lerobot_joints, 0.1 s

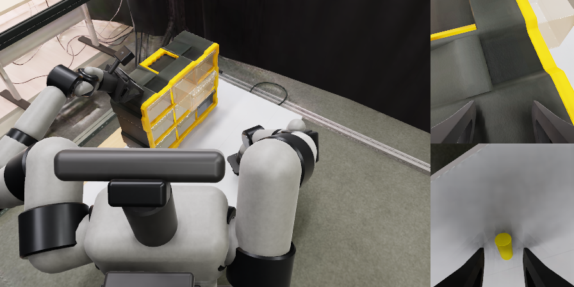R joints -49 20 -83 -48 -106 -34 0, 459 -166 17, 19 10 -98, -45 89 0, 32. L joints -20 49 -9 -120 30 51 -39, 545 166 326, 50 -58 -65, -77 -64 -2, 46. Camera -200 -82 1004, 62 1 -78, 2 -100 0
{"right_j1.pos": -48.9, "right_j2.pos": 19.6, "right_j3.pos": -82.7, "right_j4.pos": -48.0, "right_j5.pos": -106.0, "right_j6.pos": -33.7, "right_j7.pos": 0.2, "right_grip.pos": 35, "left_j1.pos": -19.5, "left_j2.pos": 49.2, "left_j3.pos": -8.9, "left_j4.pos": -119.7, "left_j5.pos": 29.6, "left_j6.pos": 51.2, "left_j7.pos": -39.4, "left_grip.pos": 51}

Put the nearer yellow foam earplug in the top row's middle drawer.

{"right_j1.pos": -48.8, "right_j2.pos": 19.6, "right_j3.pos": -82.6, "right_j4.pos": -48.0, "right_j5.pos": -106.0, "right_j6.pos": -33.6, "right_j7.pos": 0.2, "right_grip.pos": 36, "left_j1.pos": -18.9, "left_j2.pos": 49.4, "left_j3.pos": -9.6, "left_j4.pos": -119.1, "left_j5.pos": 29.3, "left_j6.pos": 51.7, "left_j7.pos": -39.4, "left_grip.pos": 51}
